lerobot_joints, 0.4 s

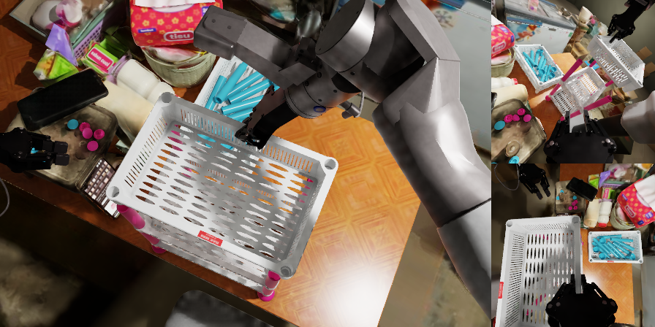R joints 121 2 -111 -60 77 47 66, 414 132 412, -14 44 -89, 99 2 -15, 12. L joints -72 121 84 -104 -81 30 -70, 285 393 332, 44 -76 -47, -55 -65 53, 27. Camera 172 17 1018, 30 14 -94, 43 -90 0
{"right_j1.pos": 121.3, "right_j2.pos": 1.6, "right_j3.pos": -110.8, "right_j4.pos": -60.5, "right_j5.pos": 76.7, "right_j6.pos": 46.9, "right_j7.pos": 66.4, "right_grip.pos": 17, "left_j1.pos": -72.0, "left_j2.pos": 120.8, "left_j3.pos": 84.0, "left_j4.pos": -104.4, "left_j5.pos": -80.6, "left_j6.pos": 30.4, "left_j7.pos": -69.7, "left_grip.pos": 39}

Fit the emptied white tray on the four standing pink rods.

{"right_j1.pos": 120.2, "right_j2.pos": 0.6, "right_j3.pos": -110.7, "right_j4.pos": -60.8, "right_j5.pos": 76.7, "right_j6.pos": 46.4, "right_j7.pos": 65.5, "right_grip.pos": 0, "left_j1.pos": -72.0, "left_j2.pos": 120.8, "left_j3.pos": 84.0, "left_j4.pos": -104.4, "left_j5.pos": -80.6, "left_j6.pos": 30.4, "left_j7.pos": -69.7, "left_grip.pos": 39}
